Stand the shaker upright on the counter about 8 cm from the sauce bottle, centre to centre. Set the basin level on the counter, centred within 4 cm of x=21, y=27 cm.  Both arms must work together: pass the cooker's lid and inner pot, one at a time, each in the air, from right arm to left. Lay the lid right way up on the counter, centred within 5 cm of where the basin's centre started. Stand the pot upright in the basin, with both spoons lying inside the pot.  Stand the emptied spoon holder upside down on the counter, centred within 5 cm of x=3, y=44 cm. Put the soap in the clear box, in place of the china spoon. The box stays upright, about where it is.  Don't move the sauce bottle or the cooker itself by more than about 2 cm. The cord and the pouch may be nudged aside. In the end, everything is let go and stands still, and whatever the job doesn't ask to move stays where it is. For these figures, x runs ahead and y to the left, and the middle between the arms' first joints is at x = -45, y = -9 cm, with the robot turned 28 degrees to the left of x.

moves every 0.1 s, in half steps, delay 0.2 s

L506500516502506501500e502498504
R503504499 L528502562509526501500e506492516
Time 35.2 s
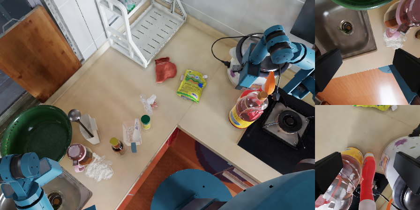C568 R591711365500600501528499596072e651678359 L407709264500600500581500558072e430690224

R503504499 L558502611514548500500e512486529
L594502647519564501500e515478542
L631502668523576501500e521472551
L667500668523582501500e527468557
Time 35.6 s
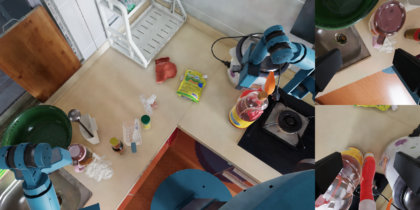C568 R591711365500600501528499596072e651678359 L418710286501600509596497529072e432688229

L691502650523584498500e529464558
L700506622521580497500e531464554
L692508591518570498500e533466548
L666510561516558498500e528470541
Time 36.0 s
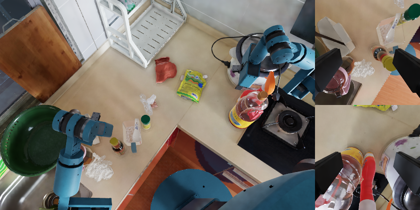C568 R591711365500600501528499596072e651678359 L457711318512596523594496467072e437681240

L625510536510542499500e522478529
L575506517506524499500e515486517
L530502506503510499500e506496506
L508500503
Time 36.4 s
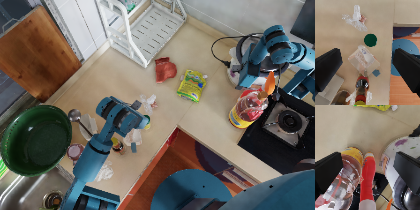C568 R591711365500600501528499596072e651678359 L485713328521594526579499438072e442676247

L504498501
L504498501
L503500502
L504500501
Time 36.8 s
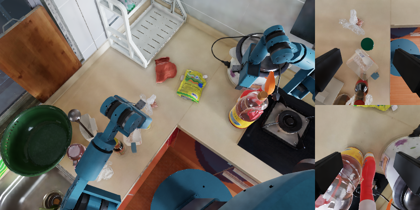C568 R591711365500600501528499596072e651678359 L485713328521594526578499437072e444678247

L504500501
L506500502
L504500501
L504498501
L504498501
L504500501
L503500502
L503500502
L511536512e509514494
L522622529499500497500e530544484
L526684530e543562471
L521652512500502500500e536550476
L513566499e515522488
L508512498
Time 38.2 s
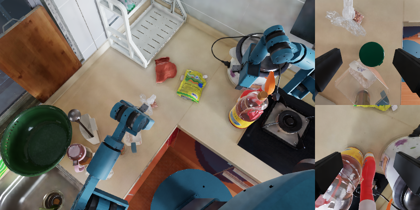C568 R591711365500600501528499596072e651678359 L488743333521594525578499438072e448684244

L504500501
L504498501
L504498501
L503500502
L505500503
L506500502
L504498501
L503498502
L504500501
L504500501
L504500501
L504498501
L505498503500500500495
L505500503500500500495
L504500501501502498493
